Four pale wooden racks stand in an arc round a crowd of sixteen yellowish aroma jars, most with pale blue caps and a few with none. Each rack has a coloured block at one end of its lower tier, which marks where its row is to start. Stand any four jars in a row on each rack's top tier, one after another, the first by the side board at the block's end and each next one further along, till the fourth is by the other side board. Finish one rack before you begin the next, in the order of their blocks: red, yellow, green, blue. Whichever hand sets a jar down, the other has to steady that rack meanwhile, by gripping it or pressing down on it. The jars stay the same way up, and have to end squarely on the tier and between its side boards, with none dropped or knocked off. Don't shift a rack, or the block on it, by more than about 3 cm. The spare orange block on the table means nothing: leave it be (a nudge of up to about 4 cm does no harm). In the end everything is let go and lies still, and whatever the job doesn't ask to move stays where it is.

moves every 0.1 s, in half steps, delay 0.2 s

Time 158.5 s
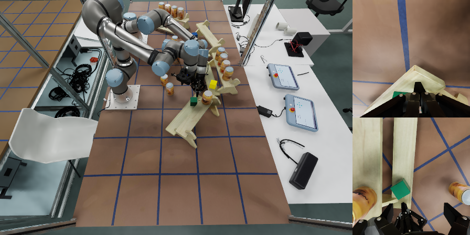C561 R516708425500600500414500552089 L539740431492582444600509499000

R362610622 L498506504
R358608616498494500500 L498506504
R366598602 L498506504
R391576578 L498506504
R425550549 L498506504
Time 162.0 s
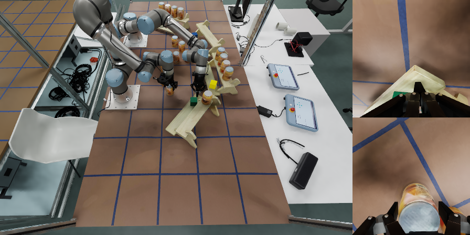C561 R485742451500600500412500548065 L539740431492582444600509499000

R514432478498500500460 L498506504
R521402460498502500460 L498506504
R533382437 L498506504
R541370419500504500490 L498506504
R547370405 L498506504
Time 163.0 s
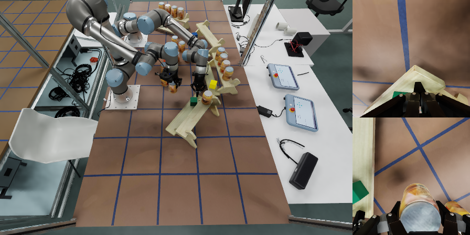C561 R495712431500600500414499551065 L539740431492582444600509499000

R541430415 L498506504
R527454444 L498506504
R516474468 L498506504
R510486484 L498506504
R506494492 L498506504
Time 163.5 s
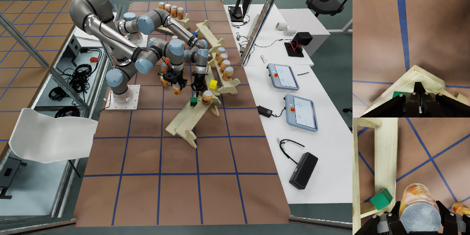C561 R501703420499600501415499553065 L539740431492582444600509499000

R504498498 L498506504
L498506504
L498506504
L498506504
L498506504
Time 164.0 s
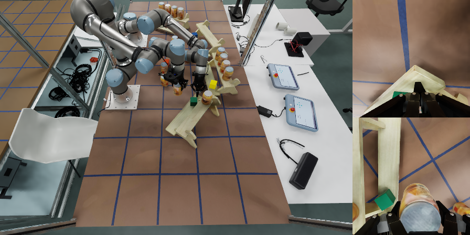C561 R502702419500600500415499553065 L539740431492582444600509499000

L498506504
L498506504
L498506504
L498506504
L498506504
L498506504
L498506504
R518496486 L498506504
R563494455500504500490 L498506504
R625496410500506500490 L498506504
R682506363500510500490 L498506504
R715524333500512500490 L498506504
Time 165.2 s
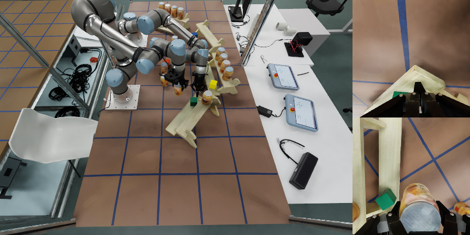C561 R505702416499600500415499553065 L539740431492582444600509499000

R676526361500510500490 L498506504
R664538365500510498490 L498506504
R628538394500508500490 L498506504
R591530425 L498506504
R557520451 L498506504
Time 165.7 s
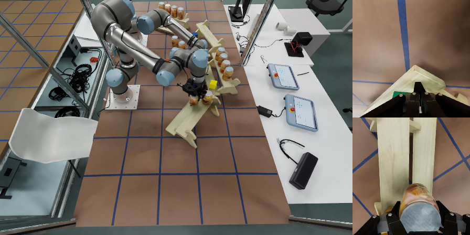C561 R532705396500600500418499558065 L539740431492582444600509499000

R532512474 L498506504
R516506486 L498506504
R508504494 L498506504
R504502496 L498506504
L498506504
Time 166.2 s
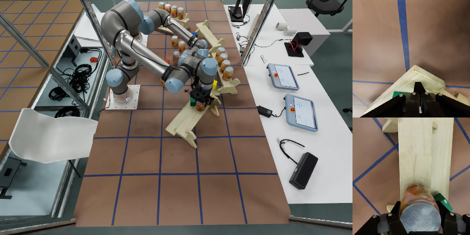C561 R539707390500600500419499559065 L539740431492582444600509499000

L498506504
L498506504
L498506504
R498502502 L498506504
R500504502 L498506504
R500506502 L498506504
R500508502 L498506504
R500508502 L498506504
R498508502 L498506504
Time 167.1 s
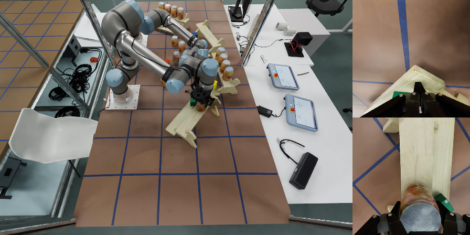C561 R540707389499600500419499559065 L539740431492582444600509499000

R498508502 L498506504
R498508502 L498506504
R500508500 L498506504
R500508500 L498506504
R500508500 L498506504
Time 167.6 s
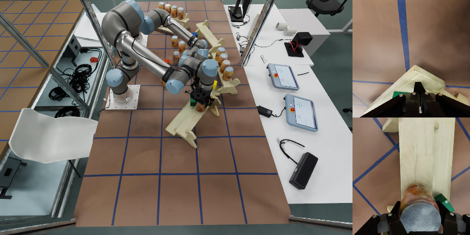C561 R540708389499600500419499559065 L539740431492582444600509499000

R500506500 L498506504
R500508502 L498506504
R500500500 L498506504
L498506504
R500498500 L498506504
L498506504
R500496500500500500524 L498506504
R500496500500500500524 L498506504
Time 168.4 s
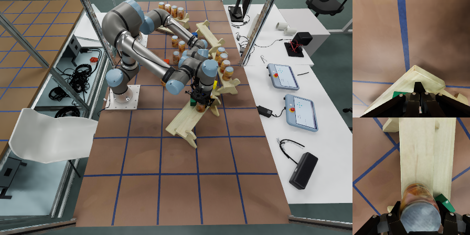C561 R540709389499600500419499559065 L539740431492582444600509499000

R498480500500500500524 L498506504
R498464500500500500524 L498506504
R486424500500500500518 L498506504
R476388500 L498506504
R454376499 L498506504
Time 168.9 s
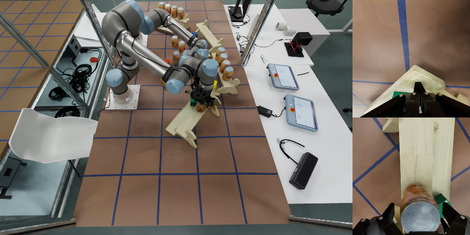C561 R539706389499600501419499559088 L539740431492582444600509499000

R434372497 L498506504
R444404499 L498506504
R458436499 L498506504
R476464500 L498506504
R488480500 L498506504
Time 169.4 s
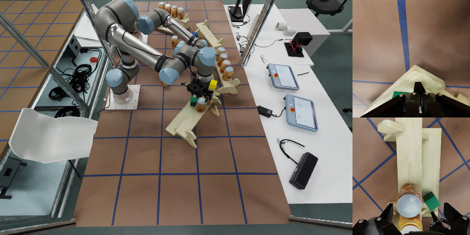C561 R532689389499600501419499559088 L539740431492582444600509499000

R494490500 L498506504
R498494500 L498506504
L498506504
L498506504
L498506504
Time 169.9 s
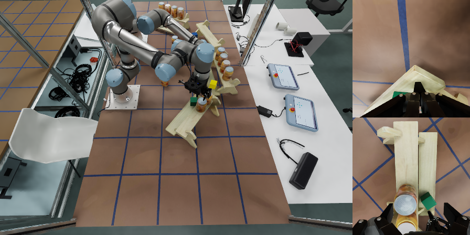C561 R531687389499600500419499559088 L539740431492582444600509499000

L498506504
L498506504
L498506504
L498506504
L498506504
L498506504
R498506516 L498506504
R493522558 L498506504
R480544618 L498506504
R459572689 L498506504
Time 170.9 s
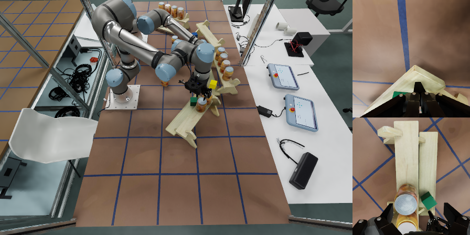C561 R531688391499600500419499559088 L539740431492582444600509499000

R430598751 L498506504
R435584709 L498506504
R402600740 L498506504
R421576673 L498506504
R383596706 L498506504
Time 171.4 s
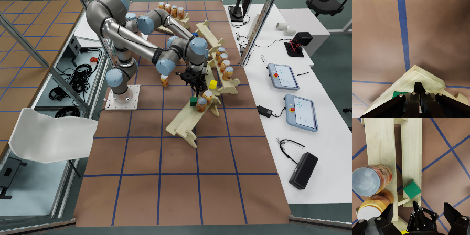C561 R524699419499600501419499559088 L539740431492582444600509499000

R343614726 L498506504
R365594684 L498506504
R331606693 L498506504
R370578636 L498506504
R344588638 L498506504
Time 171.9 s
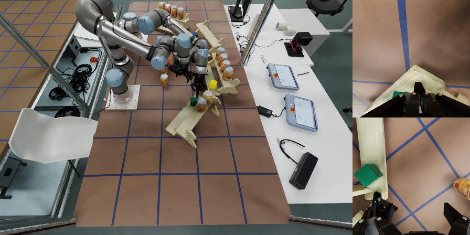C561 R506714450499600501419499559088 L539740431492582444600509499000

R332592631 L498506504
R328590619 L498506504
R353576594 L498506504
R397552562 L498506504
R436532533 L498506504
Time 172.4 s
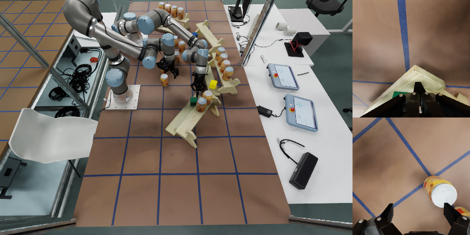C561 R482727471499600501419499559088 L539740431492582444600509499000

R466516517 L498506504
R482508506 L498506504
R490504502 L498506504
R494502500 L498506504
L498506504
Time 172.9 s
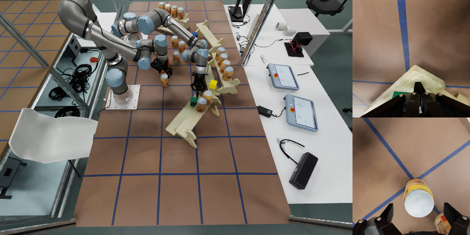C561 R475731475499600501419499559088 L539740431492582444600509499000

L498506504
L498506504
L498506504
L498506504
R502522500 L498506504
R502564498 L498506504
R500584498 L498506504
R498574498 L498506504
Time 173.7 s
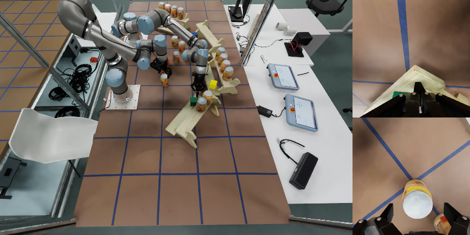C561 R474732475500600500419499559088 L539740431492582444600509499000

R498552498 L498506504
R498530500 L498506504
R498516500 L498506504
R500508500 L498506504
L498506504
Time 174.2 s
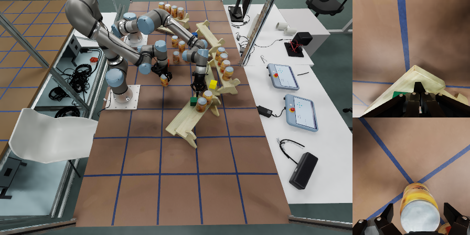C561 R474741475500600500419499559088 L539740431492582444600509499000

L498506504
L498506504
L498506504
L498506504
R500496500500500498460 L498506504
R500496500500500498460 L498506504
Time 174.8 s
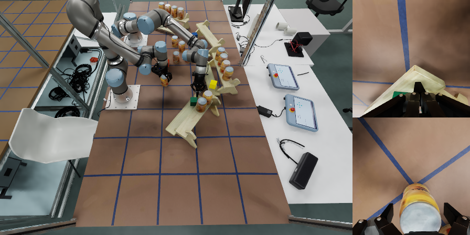C561 R474742475499600500419499559088 L539740431492582444600509499000

R500492500500500498460 L498506504
R500492500 L498506504
R500480496500500500460 L498506504
R496460492500500500460 L498506504
R497422464500500500460 L498506504
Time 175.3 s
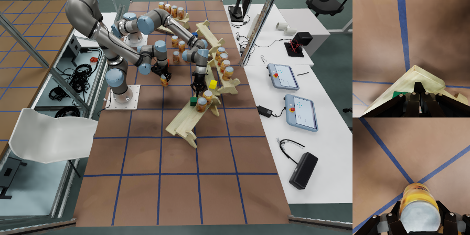C561 R474740475500600500419500559065 L539740431492582444600509499000

R497388438500500500460 L498506504
R495368408 L498506504
R492358386 L498506504
R493390408 L498506504
R492392398 L498506504
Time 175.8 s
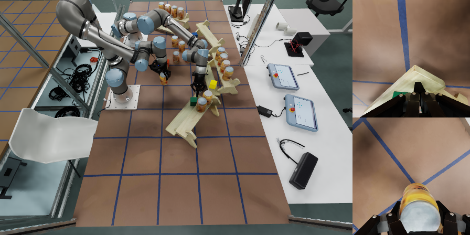C561 R474725465500600500419500559065 L539740431492582444600509499000

R490392388 L498506504
R492386372 L498506504
R490378358 L498506504
R492406388 L498506504
R490406382 L498506504
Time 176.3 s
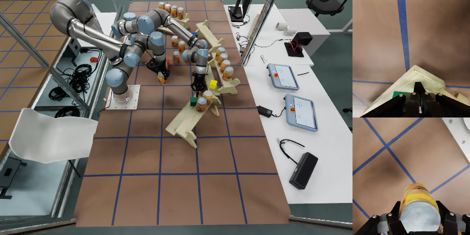C561 R473710449500600500419500559065 L539740431492582444600509499000

R490404376 L498506504
R492402370 L498506504
R492400364 L498506504
R492424396 L498506504
R495448430 L498506504
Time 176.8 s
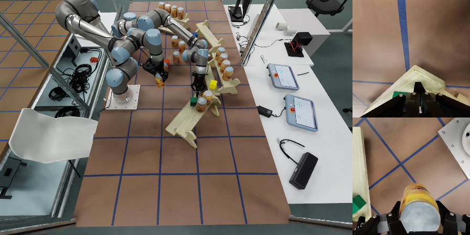C561 R471695430500600500419500559065 L539740431492582444600509499000

R497470460 L498506504
R500484480 L498506504
R500492490 L498506504
R500496496 L498506504
L498506504
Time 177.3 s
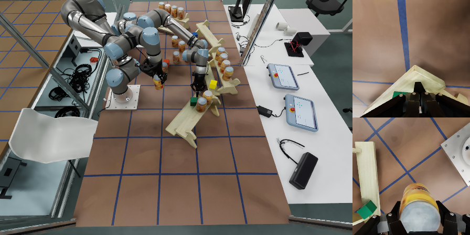C561 R471689421500600500419500559065 L539740431492582444600509499000

L498506504
L498506504
L498506504
R510500494 L498506504
R534496475 L498506504
R571492445 L498506504
R615494410 L498506504
R658502376 L498506504
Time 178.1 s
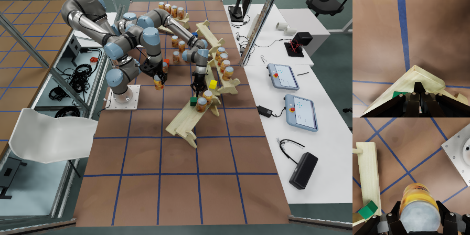C561 R473688419500600501419500559065 L539740431492582444600509499000

R692520347 L498506504
R658522374 L498506504
R672544361 L498506504
R680566355 L498506504
R690588345 L498506504
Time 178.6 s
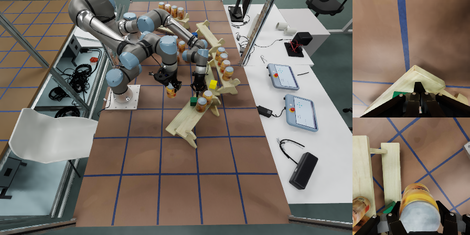C561 R496689401500600501419499559065 L539740431492582444600509499000

R650576378 L498506504
R640586386 L498506504
R619584402 L498506504
R595572421 L498506504
R565552445 L498506504
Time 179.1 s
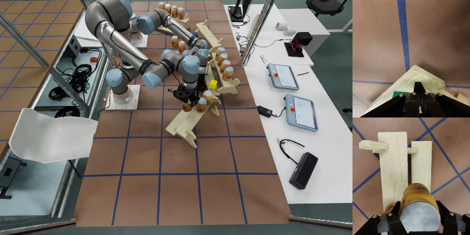C561 R522702380500600501419500559065 L539740431492582444600509499000

R539534465 L498506504
R522518482 L498506504
R510508490 L498506504
R506504496 L498506504
L498506504
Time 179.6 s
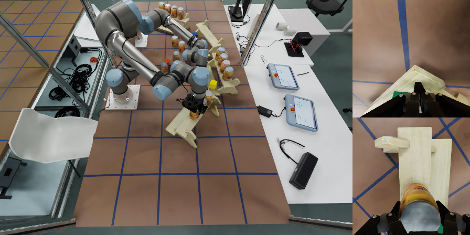C561 R528707375500600501419500559065 L539740431492582444600509499000

L498506504
L498506504
L498506504
L498506504
R498502500 L498506504
R498504500 L498506504
R498506500 L498506504
R496506500 L498506504
R496506500 L498506504
R496506500 L498506504
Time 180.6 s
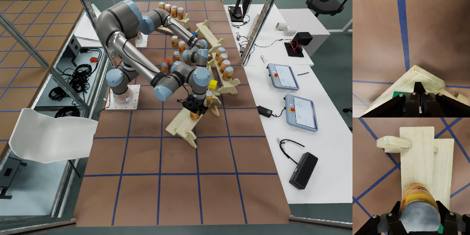C561 R529708374500600500419500559065 L539740431492582444600509499000

R498506500 L498506504
R498508500 L498506504
R498508500 L498506504
R498508500 L498506504
R500500500 L498506504
L498506504
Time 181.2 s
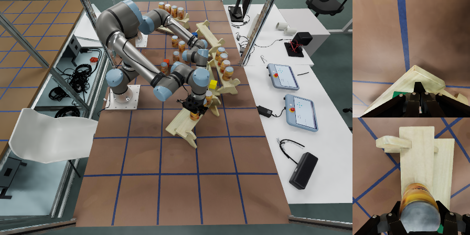C561 R529708374500600500419500559065 L539740431492582444600509499000

R500498500 L498506504
L498506504
R500496500500500500524 L498506504
R500496500500500500524 L498506504
R500482500500500500524 L498506504
R500466500500500500524 L498506504
R500436500500500500518 L498506504
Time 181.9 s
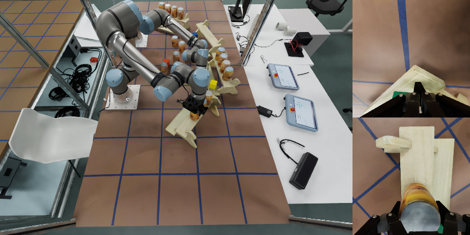C561 R529708374500600500419500559071 L539740431492582444600509499000

R500408500 L498506504
R500420500 L498506504
R498440500 L498506504
R498464500 L498506504
R498480500 L498506504
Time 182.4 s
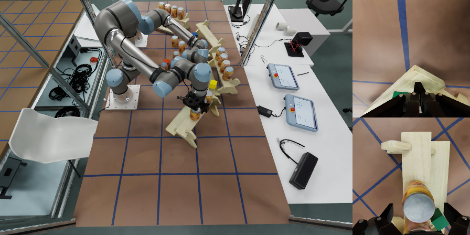C561 R529698374500600500419500559088 L539740431492582444600509499000

R498490500 L498506504
R500494500 L498506504
R500496500 L498506504
L498506504
L498506504
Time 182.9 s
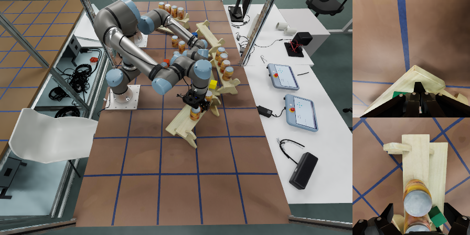C561 R529696374500600500419500559088 L539740431492582444600509499000

L498506502
L498506504
R498498530 L498506504
R494488606 L498506504
R473476714 L498506504
R473480700 L498506504
R438474783 L498506504
R445482721 L498506504
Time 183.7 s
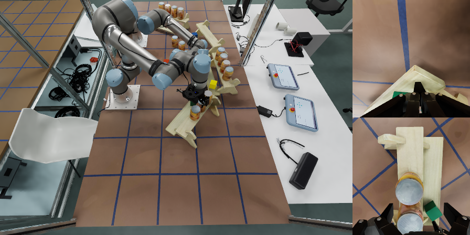C561 R528694389501600500419500559088 L539740431492582444600509499000

R398484790 L498506504
R413490723 L498506504
R360496778 L498506504
R383500710 L498506504
R336508743 L498506504
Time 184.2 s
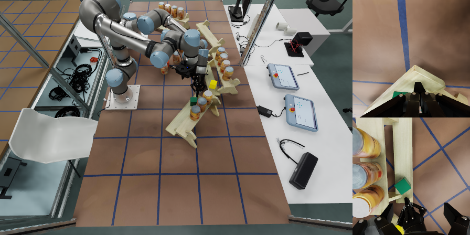C561 R515690431501600500419500559088 L539740431492582444600509499000

R369510678 L498506504
R333520693 L498506504
R323526677 L498506504
R338526646 L498506504
R380522602 L498506504
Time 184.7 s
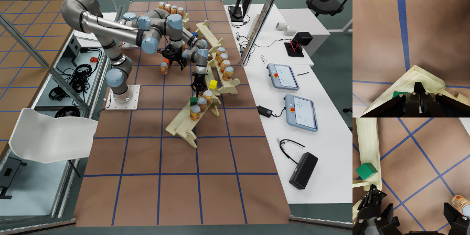C561 R495691459501600500419500559088 L539740431492582444600509499000

R423516559 L498506504
R458510531 L498506504
R478506514 L498506504
R488504506 L498506504
R494504502 L498506504
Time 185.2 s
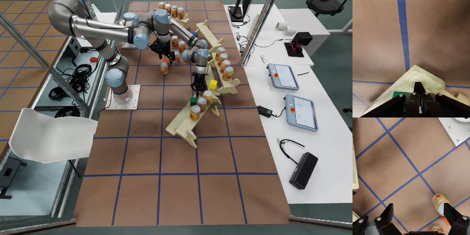C561 R480693472501600500419500559088 L539740431492582444600509499000

L498506504
L498506504
L498506504
R504500498 L498506504
R504500498 L498506504
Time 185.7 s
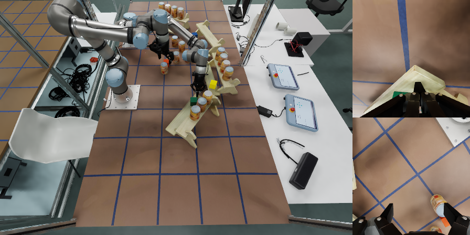C561 R480694472500600500419500559088 L539740431492582444600509499000

R504500498 L498506504
L498506504
L498506504
L498506504
L498506504
R504514518 L498506504
R511556560 L498506504
R510612620 L498506504
R495672678 L498506504
R488650656 L498506504
R461672679 L498506504
R439670673 L498506504
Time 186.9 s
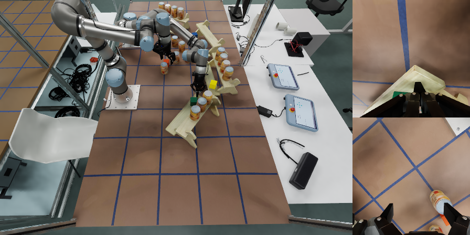C561 R481710489501600500419500559088 L539740431492582444600509499000

R432650649 L498506504
R444612607 L498506504
R459572565 L498506504
R475540534 L498506504
R484520516 L498506504
